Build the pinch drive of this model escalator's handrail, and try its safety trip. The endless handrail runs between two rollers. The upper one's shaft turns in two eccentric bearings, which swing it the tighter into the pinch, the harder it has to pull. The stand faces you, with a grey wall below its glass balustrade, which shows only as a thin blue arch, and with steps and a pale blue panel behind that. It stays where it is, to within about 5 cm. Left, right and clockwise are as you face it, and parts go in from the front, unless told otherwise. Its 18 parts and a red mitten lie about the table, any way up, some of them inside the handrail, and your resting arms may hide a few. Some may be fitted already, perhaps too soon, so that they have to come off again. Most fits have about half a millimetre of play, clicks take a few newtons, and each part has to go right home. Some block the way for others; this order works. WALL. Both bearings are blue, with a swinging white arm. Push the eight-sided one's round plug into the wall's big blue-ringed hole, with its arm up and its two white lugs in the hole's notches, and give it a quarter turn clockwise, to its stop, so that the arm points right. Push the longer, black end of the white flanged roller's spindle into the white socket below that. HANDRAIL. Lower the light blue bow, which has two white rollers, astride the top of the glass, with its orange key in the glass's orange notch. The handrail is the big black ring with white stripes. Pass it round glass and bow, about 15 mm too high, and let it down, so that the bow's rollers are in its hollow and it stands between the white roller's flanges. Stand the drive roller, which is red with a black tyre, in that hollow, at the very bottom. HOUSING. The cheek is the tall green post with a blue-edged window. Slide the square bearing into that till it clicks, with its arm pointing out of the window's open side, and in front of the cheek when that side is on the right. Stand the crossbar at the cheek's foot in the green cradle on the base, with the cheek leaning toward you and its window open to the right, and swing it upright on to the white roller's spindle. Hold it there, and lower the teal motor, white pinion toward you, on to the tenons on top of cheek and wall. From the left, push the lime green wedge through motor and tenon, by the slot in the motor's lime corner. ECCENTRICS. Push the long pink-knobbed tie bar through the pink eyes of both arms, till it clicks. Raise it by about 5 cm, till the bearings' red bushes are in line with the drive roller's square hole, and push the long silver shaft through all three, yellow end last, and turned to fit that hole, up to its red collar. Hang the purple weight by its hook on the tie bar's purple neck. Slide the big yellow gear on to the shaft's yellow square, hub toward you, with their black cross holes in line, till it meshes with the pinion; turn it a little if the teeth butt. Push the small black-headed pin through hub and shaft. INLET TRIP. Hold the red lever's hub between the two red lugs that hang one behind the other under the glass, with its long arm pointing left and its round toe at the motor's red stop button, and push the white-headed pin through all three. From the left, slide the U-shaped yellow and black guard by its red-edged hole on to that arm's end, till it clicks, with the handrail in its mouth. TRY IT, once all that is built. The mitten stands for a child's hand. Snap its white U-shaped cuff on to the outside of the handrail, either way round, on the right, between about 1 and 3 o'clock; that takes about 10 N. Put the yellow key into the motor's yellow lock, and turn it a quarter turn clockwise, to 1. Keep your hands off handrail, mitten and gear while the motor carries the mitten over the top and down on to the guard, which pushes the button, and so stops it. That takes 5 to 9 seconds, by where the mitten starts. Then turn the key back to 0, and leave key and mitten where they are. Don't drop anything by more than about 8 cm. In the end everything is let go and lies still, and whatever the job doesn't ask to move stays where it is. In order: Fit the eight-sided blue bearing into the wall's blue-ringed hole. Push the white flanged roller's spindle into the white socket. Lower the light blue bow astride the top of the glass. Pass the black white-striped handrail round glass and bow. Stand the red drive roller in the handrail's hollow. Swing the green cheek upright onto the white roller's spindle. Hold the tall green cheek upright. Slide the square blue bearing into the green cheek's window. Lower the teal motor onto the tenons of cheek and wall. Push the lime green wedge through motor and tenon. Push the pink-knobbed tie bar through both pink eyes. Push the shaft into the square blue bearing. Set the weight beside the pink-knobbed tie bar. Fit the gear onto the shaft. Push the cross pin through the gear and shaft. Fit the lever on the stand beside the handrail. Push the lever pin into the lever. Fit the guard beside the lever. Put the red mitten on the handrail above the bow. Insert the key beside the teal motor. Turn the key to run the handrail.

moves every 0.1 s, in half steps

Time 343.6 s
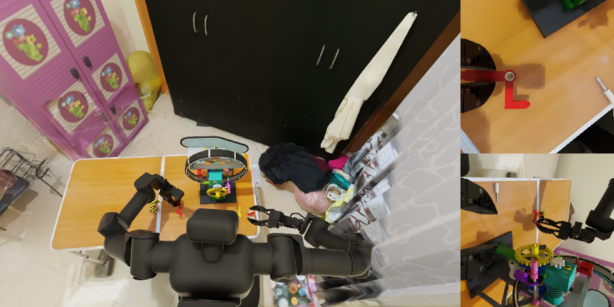C558 R526827356414541529521477595044e618745288 L427865384523597487448501415016e384776317

R401554497523458469500
R413540497526456465500
R424532494524458465500
R434526494524458465500e469560519
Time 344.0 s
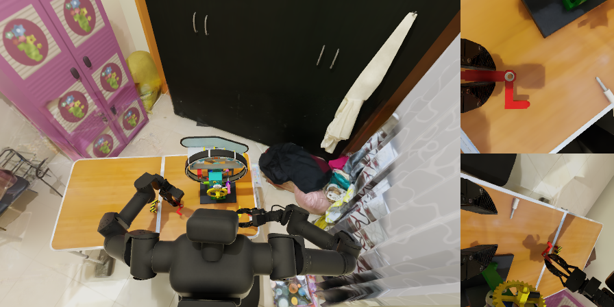C558 R511839353422562510481461590044e612759292 L427865384523597487448501415016e384776317

R439522491524458465500e464562523
R446518496526458465500
R448520494526456465500
R447524492525454467500
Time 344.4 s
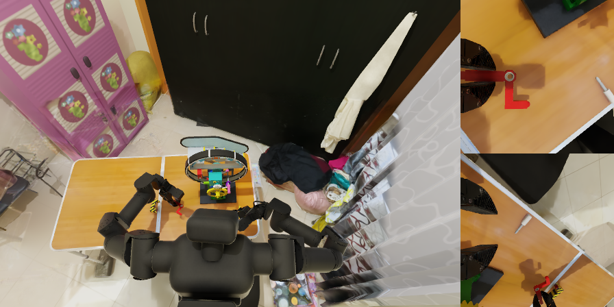C558 R502845351441581500442458570044e604770299 L427865384523597487448501415016e384776317

R445526488523452469500
R446528486523454469500
R448532486525454467500
R448532480523456471500
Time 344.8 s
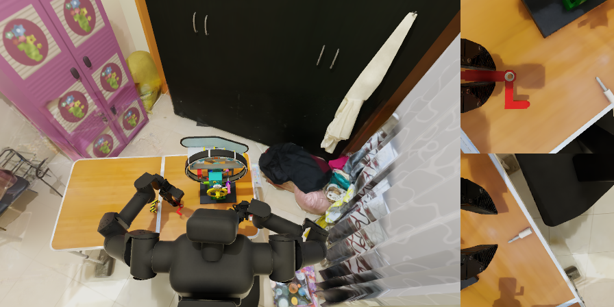C558 R492852348463593499414466538044e591780309 L427865384523597487448501415016e384776317

R449532478520460473500
R457528479516466474500
R459524478514468478500
R463524480516472478500e434526520
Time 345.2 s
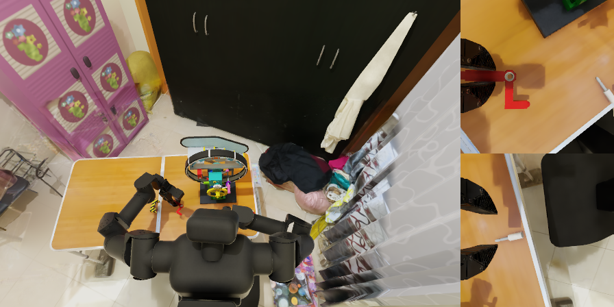C558 R485858345481598505403481512044e578785317 L427865384523597487448501415016e384776317

R463522478516472476500e431526516
R462520472512474477500
R464520474512476477500
R474514482509482483500
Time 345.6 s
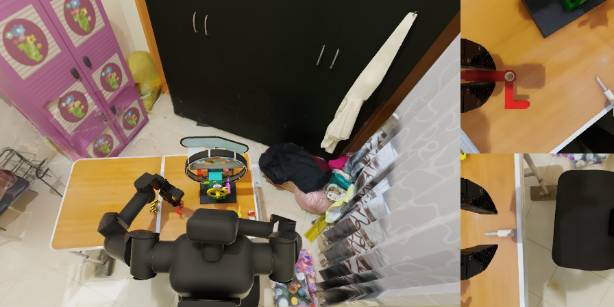C558 R478862340496599512400497494044e565789319 L427865384523597487448501415016e384776317

R484508487505490491500
R494504499503496496500
R496502497
hold
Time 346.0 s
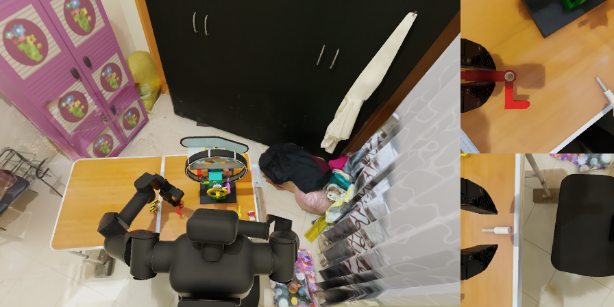C558 R477863339499599514400500491044e562790320 L427865384523597487448501415016e384776317

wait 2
R500516502
R499532506
R499554508
R499566508
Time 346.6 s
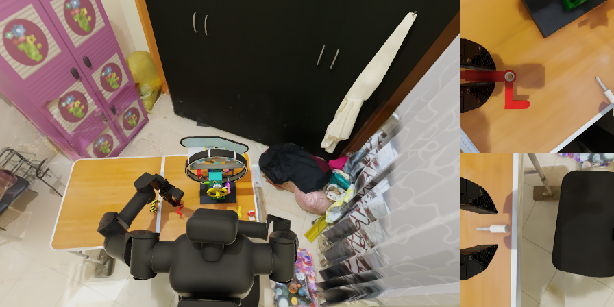C558 R476871341498599514400499490044e560790320 L427865384523597487448501415016e384776317

R504544501
R502530500
R495534503
R502530502
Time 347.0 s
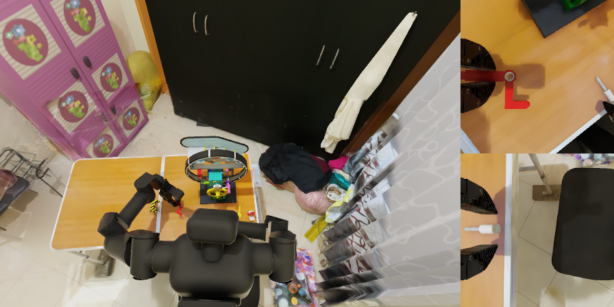C558 R476879341498599514400500490044e558791320 L427865384523597487448501415016e384776317

R502520498
R498508498
R498504498
R498500500500500500460
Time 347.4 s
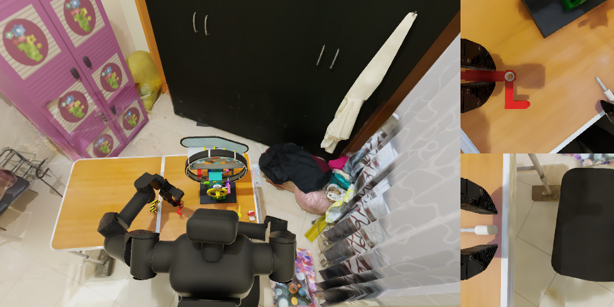C558 R476880341499599514400500491038e558791320 L427865384523597487448501415016e384776317

R498500498500500500460
R498500498500500500468
R498500498500500500487
R500500500500500500487
R500500500500500500487
R500490500
